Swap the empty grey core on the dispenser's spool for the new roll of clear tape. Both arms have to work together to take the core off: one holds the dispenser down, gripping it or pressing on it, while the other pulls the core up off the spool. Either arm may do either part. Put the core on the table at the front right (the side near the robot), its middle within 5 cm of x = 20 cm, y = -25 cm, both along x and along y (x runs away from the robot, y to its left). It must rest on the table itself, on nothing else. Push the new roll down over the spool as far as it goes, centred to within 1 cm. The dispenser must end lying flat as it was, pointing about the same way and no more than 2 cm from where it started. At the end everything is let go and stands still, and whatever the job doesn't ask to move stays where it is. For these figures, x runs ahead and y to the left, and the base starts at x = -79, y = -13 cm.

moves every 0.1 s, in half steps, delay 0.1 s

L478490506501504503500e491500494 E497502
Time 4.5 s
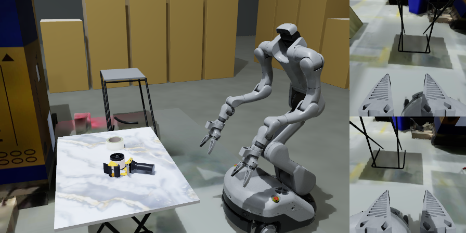C519 R552759779454588484460497592119e670653813 L596757671450585483463496593119e710653705 E500533

L418458522502512512500e468502483
L346414543504524523500e437502464
L289368561505536532500e406496448
L263328577503544536500e384486435
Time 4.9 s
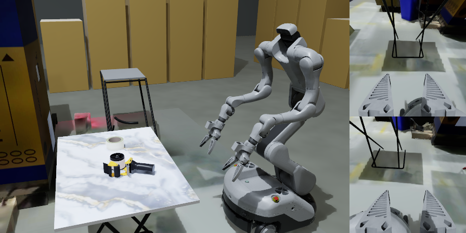C519 R552759779454588484460497592119e670653813 L576746678440580492475490596119e702653701 E500533

L264298586499550536500e371472428
L291286590495552535500e368458426
L325288584493550529500e375446429
L366308574490544524500e387438436
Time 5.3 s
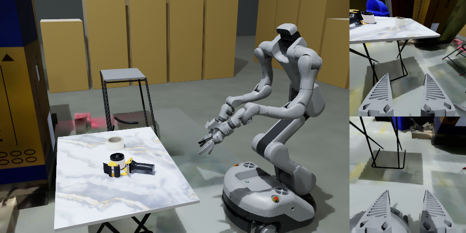C519 R552759779454588484460497592119e670653813 L533708699425564517513488598119e679648688 E500533

L402336558488538519500e407438446
L436378542490530513500e432448460
L463426518493516508500e458466475
L484470502497506503500e483484489
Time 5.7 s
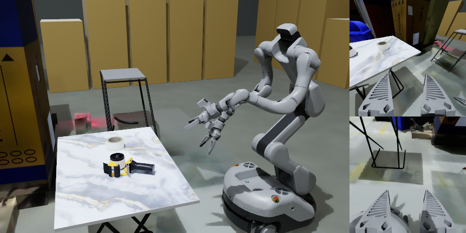C519 R552759779454588484460497592119e670653813 L516680711424557533537497593119e663638679 E500533

L496494499
hold
hold
hold
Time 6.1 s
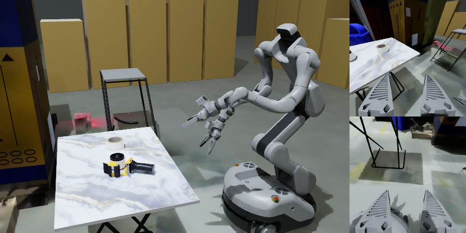C519 R552759779454587484460497592119e669653814 L515678712425556534539498592119e661636678 E500533

R474482483497496503500e485502505
R414434440487484512500e445508519
R345364385476470523500e393510537
R300298363472460532500e348500554
R362356418484472524500e393496537
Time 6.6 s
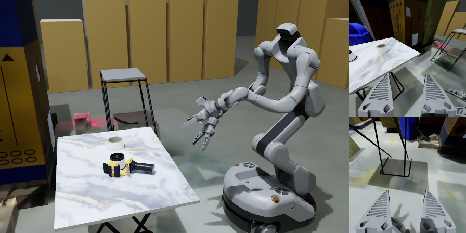C519 R534742763450580467448503585119e657654818 L515678711425556534539498592119e661636678 E500533

R370334432488470525500e385480541
R377292408483460526500e357460553
R396334446489474522500e392466539
R419348470493478519500e404458537
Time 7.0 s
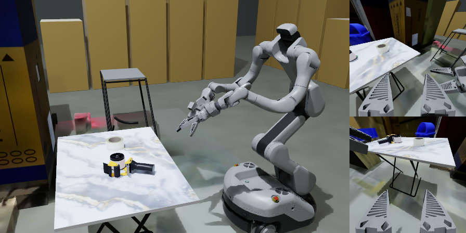C519 R510708745448567447430502571119e633650827 L515678711425556533539498592119e661636678 E500533

R446352462492474514500e407450539
R445368482496480516500e423454532
R472438495499492508500e463476513
R493484497
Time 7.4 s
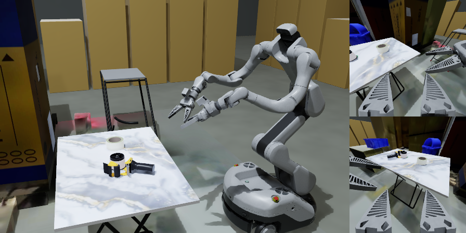C519 R500683740450560438421497561119e619643833 L515678711425556533539498592119e661636678 E500533

R501498496
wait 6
B505499503
B509498506
B514496509
B518495509
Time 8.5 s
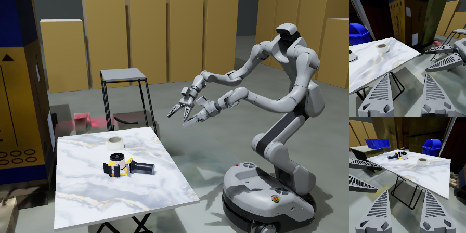C519 R499682739450560437420498560119e617642833 L514678711424556533539498592119e660636678 E500533

B520494510
B521494510
B521494509
B522494509
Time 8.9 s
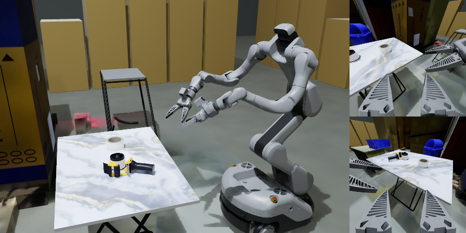C519 R496682735452560436419498559119e611642831 L511678707424556532537498593119e658636677 E500533

B522494509
B522494510
B521494510
B521494510
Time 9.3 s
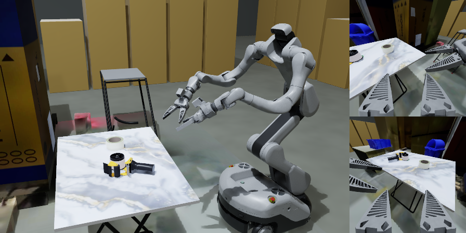C519 R491682731453560435418498557119e605642829 L507678703423556530535498594119e655636676 E500533

B521494509
B521494509
B521494509
B522494510
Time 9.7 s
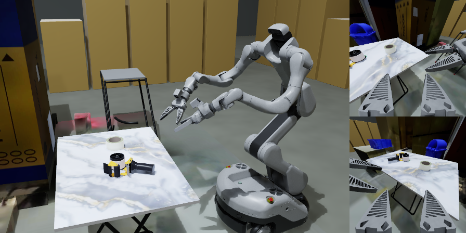C519 R487682726454560434417498556119e599642827 L504678699423556529533498594119e652636675 E500533

B522494510
B522494510
B522494510
B521494509
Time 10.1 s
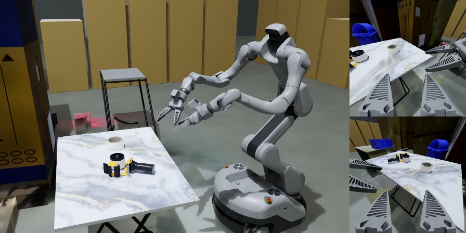C519 R483682722455560433416498554119e593642825 L500678695422556527532498595119e649636674 E500533

B521494510
B521494509
B521494510
B521494510
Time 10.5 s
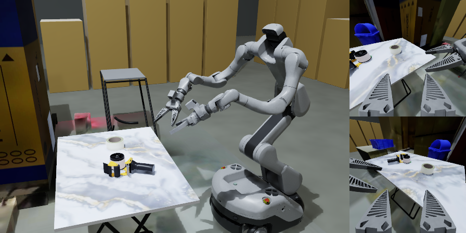C519 R479682717457560433415498552119e587642822 L497678691422556526530498595119e646636672 E500533

B521494510
B521494510
B521494510
B521494509
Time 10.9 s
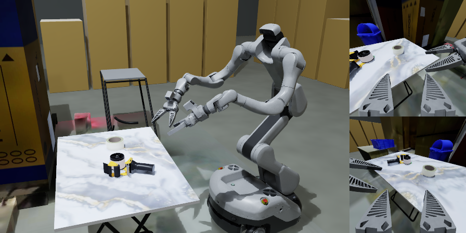C519 R475682713458560432414498551119e581642820 L494678686421556524528498596119e643636671 E500533

B522494509
B522494509
B522493510
B521493510
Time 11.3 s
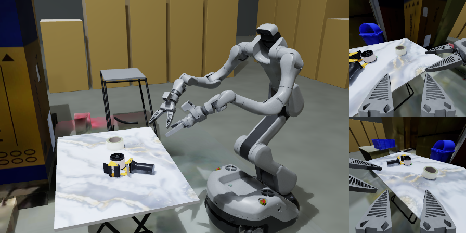C519 R472682708459560431413498549119e575642817 L490678682421556523526498597119e640636670 E500533

B521493510
B521494510
B521494509
B521494509
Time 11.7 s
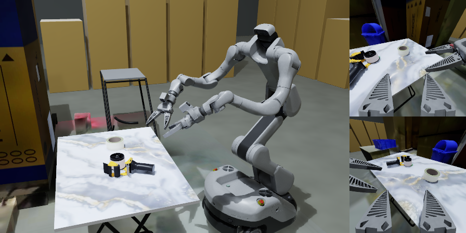C519 R468682703461560430412498547119e569642815 L487678678420556521524498597119e637636668 E500533

B521494509
B521494510
B521494510
B521494510
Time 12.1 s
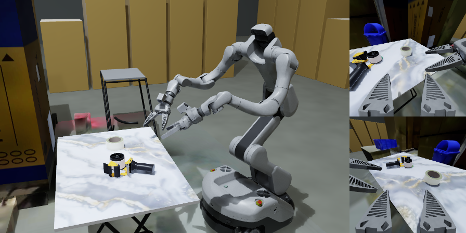C519 R464682699462560429411498546119e564642812 L484678673420556520522498597119e634636667 E500533

B522494510
B522494510
B522493509
B521493509
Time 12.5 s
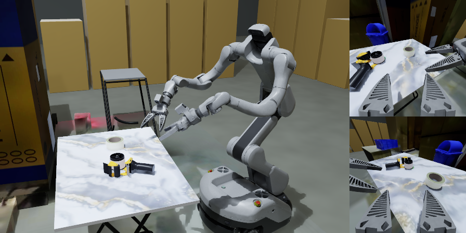C519 R461682694464560429410498544119e558642809 L481678669419556518520498598119e631636665 E500533

B521493509
B521494510
B521494510
B521494510
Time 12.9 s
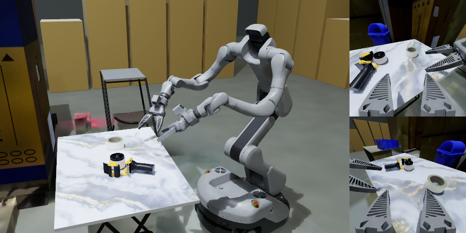C519 R457682689465560428409498542119e552642806 L478678664419556516518498598119e628636664 E500533

B521494510
B521494510
B521494509
B521494509
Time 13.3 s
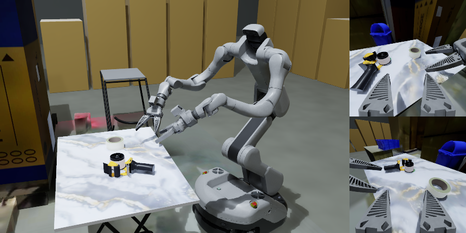C519 R454682684466560427408498540119e547642802 L475678660419556515516498599119e625636662 E500533

B521493509
B521493510
B521493510
B521494510
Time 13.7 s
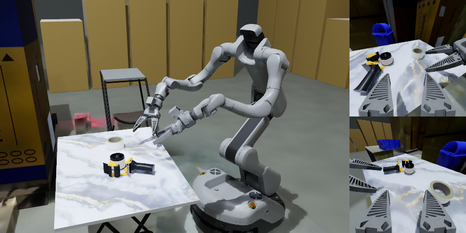C519 R451682679468560427408498538119e541642799 L473678655419556513514498599119e622636660 E500533

B521494510
B521494509
B521494509
B522494509
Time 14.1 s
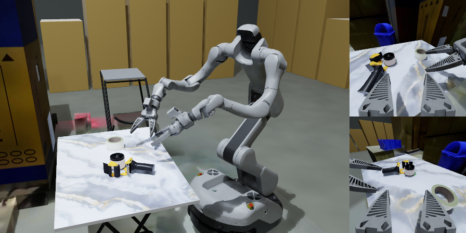C519 R448682674469560426407498537119e536642796 L470678650418556512512498599119e620636659 E500533

B522494510
B522494510
B521494510
B521495510
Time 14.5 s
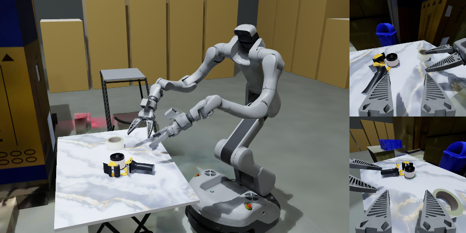C519 R445682669471560425406498535119e530642793 L467678646418556510511498599119e617636657 E500533

B521495510
B521495510
B522495509
B522495509
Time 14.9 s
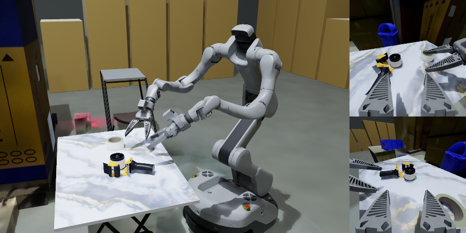C519 R442682664472560425406498533119e525642789 L465678641418556508509498600119e614636655 E500533

B522496509
B522496510
B522496510
B522496510
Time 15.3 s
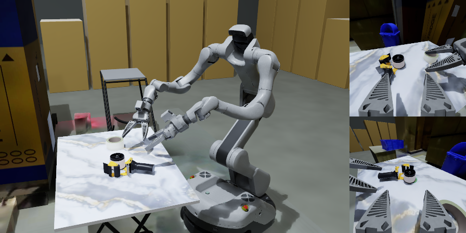C519 R439682658474560424405498531119e519642786 L462678636418556507507498600119e611636653 E500533

B522496509
B522496509
B521496509
B521496510
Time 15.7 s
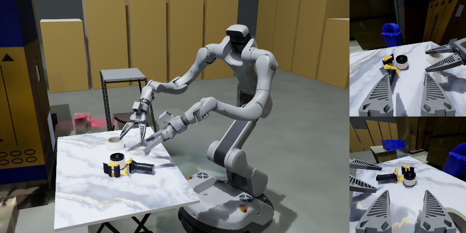C519 R436682653475560424404498529119e514642782 L460678631418556505505498600119e608636651 E500533

B521495510
B522495510
B522495510
B522496510
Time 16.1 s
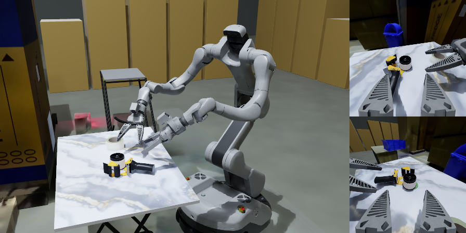C519 R434682648477560423404498527119e509642778 L458678627418556504503498600119e606636649 E500533

B522496509
B522496509
B522496509
B522496510
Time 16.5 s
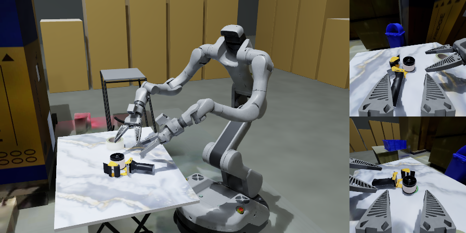C519 R431682642478560423403498526119e504642774 L456678622417556502501498600119e603636647 E500533

B522496510
B521495510
B521495510
B521495509
